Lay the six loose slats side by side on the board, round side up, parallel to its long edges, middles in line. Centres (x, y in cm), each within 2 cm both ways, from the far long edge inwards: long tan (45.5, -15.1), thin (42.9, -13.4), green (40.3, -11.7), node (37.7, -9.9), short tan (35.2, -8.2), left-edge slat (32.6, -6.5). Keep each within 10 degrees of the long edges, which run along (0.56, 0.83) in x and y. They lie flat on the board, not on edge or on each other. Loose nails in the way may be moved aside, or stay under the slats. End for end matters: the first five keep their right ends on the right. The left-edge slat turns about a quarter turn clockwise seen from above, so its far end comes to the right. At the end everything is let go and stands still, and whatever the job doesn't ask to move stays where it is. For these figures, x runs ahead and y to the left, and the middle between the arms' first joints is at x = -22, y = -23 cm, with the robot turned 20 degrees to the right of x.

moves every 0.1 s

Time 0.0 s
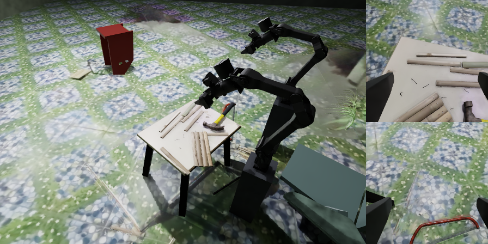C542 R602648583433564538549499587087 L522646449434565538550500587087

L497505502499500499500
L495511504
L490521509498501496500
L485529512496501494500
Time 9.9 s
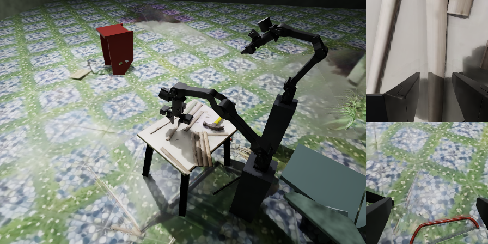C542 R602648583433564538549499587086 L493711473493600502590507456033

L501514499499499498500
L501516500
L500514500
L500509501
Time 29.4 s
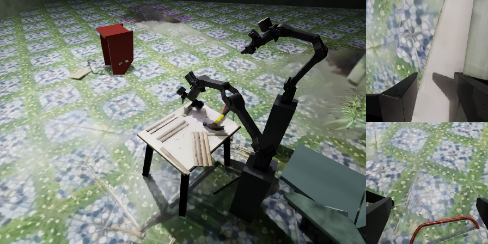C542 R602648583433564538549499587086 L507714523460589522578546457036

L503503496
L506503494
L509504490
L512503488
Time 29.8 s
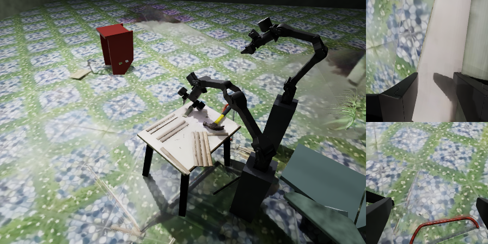C542 R602648583433564538549499587086 L509713521459589522577547457036

L513504486
L514504487499500499500
L512504489
L509504491
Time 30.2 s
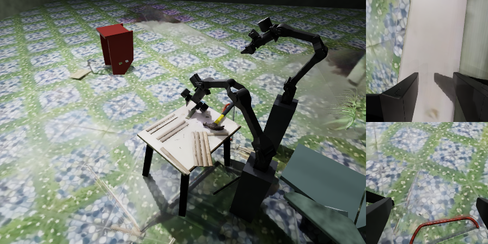C542 R602648583433564538549499587086 L513713517459589522577546457036

L505502494
L503500498
L501493500
L499486501
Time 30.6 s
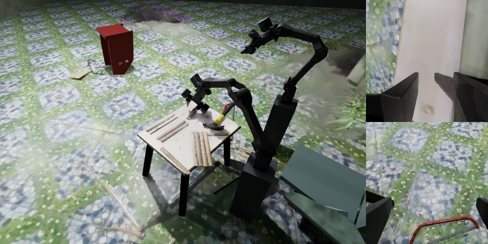C542 R602648583433564538549499587086 L514712516460589521578545456036

L503486497499501492500
L506489492499502485500
L511497485498503476500
L515504482497504470500
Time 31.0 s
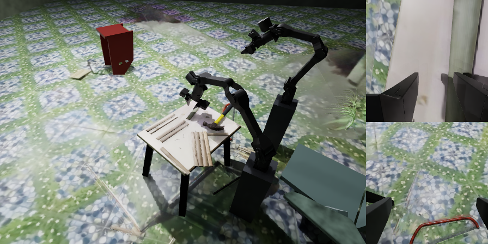C542 R602648583433564538549499587086 L517709512483596520585525454036

L514505484499504473500
L511503488501503480500
L506501495502502491500
L502501498501501497500
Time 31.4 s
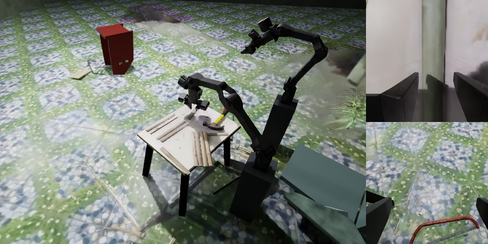C542 R602648583433564538549499587086 L520710508507598521587504452036

hold
hold
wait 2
L500506501
L499513501498500499500
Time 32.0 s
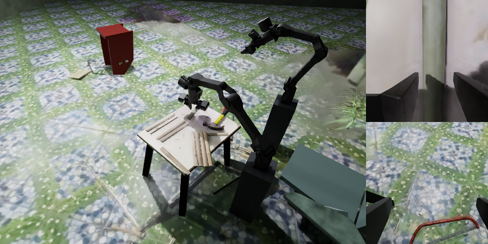C542 R602648583433564538549499587086 L520712508506598520587504452036

L499515501
L499513500
L500508500
L500506500
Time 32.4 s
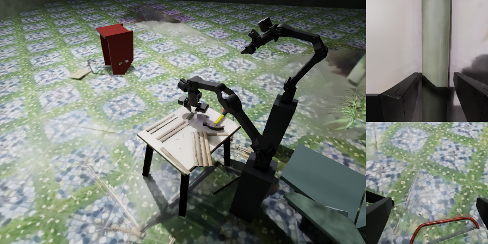C542 R602648583433564538549499587086 L520716508507598519587503452036

L500502500500500500495
L500502500499500499495
L500501500499500499492
L500501500500500500492
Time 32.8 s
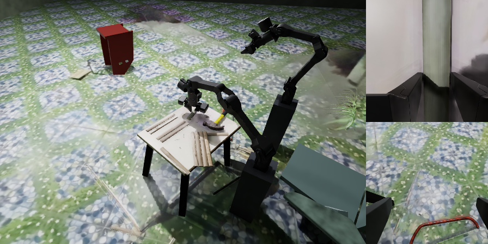C542 R602648583433564538549499587086 L520716508508598519587502452027

L500495500501500501492
L500489500501500501492
L500484500501500501495
L500480500502500501495
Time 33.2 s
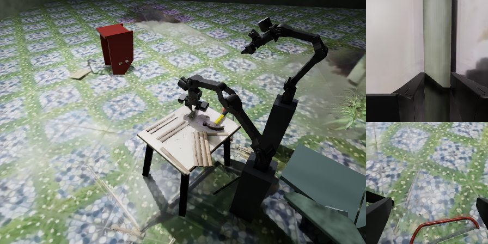C542 R602648583433564538549499587086 L520712508506598520587504452024

L501487499501500501506
L500495500
hold
hold
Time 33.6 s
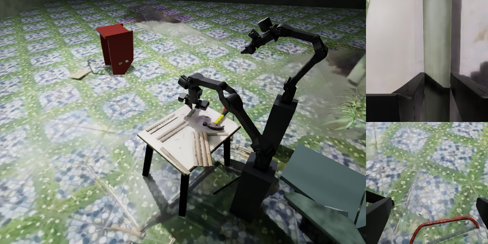C542 R602648583433564538549499587086 L520710508506598521587505452024

hold
hold
hold
hold
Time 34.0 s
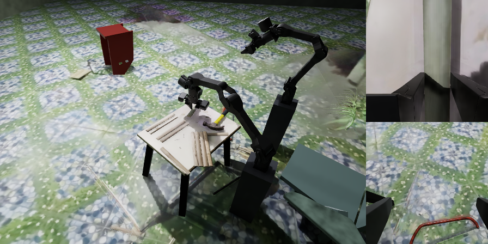C542 R602648583433564538549499587086 L520710508506598521587505452024

hold
L494499494501501501500
L487499489502502502500
L474500478503505504500
L465500471504507505500
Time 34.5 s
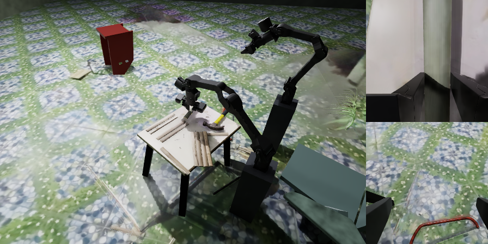C542 R602648583433564538549499587086 L513710502503597523585510448024

L456499463505509507500
L452498460505510508500
L450499458505510509500
L449498458505510509500
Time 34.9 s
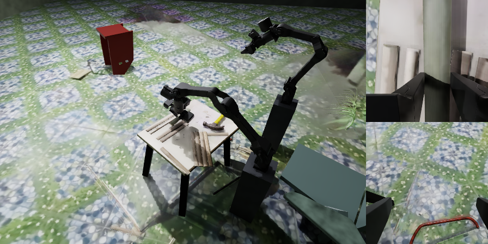C542 R602648583433564538549499587086 L494709486497595531576523439024

L454498462505509509500
L459498466504508508500
L471503476503506506500
L480507484502504504500
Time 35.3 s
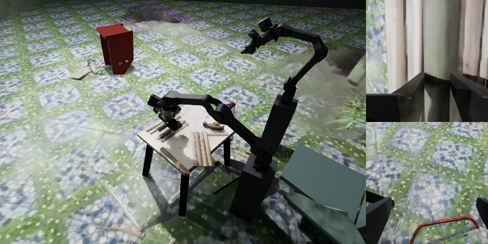C542 R602648583433564538549499587086 L479710473491593537567533433024

L491510493
L497511497
L501508500
L501506501
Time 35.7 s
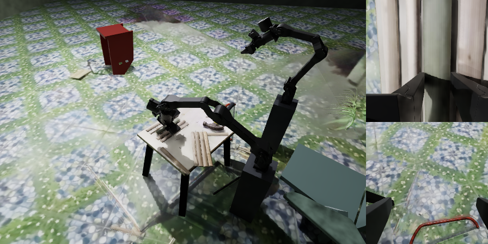C542 R602648583433564538549499587086 L478714472491592537566534433024

L500502501500500500514
L500500500500500500508
hold
hold
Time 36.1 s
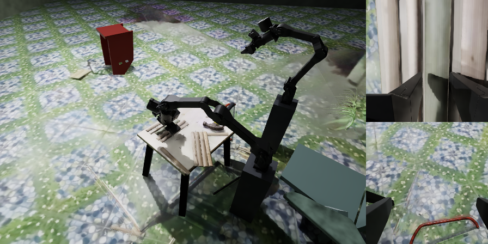C542 R602648583433564538549499587086 L478714473491592538565534433029

hold
hold
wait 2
L500493500
L500487500
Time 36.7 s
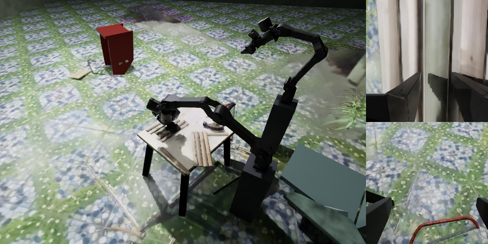C542 R602648583433564538549499587086 L478713473491592537566534432031

L502486494500496498500
L503489487499491496500
L506496474497481491500
L508502464495473488500
